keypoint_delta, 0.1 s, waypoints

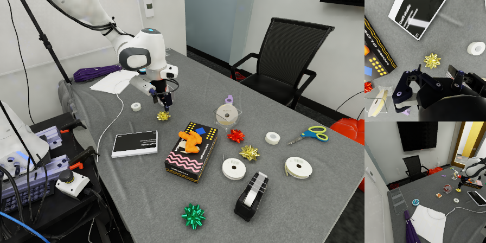R -130 533 685, -2 100 -1, -66 0 75, 88. Camera 611, -4 68 73, 100 5 0

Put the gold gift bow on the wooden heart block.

R501542500503500503504500504
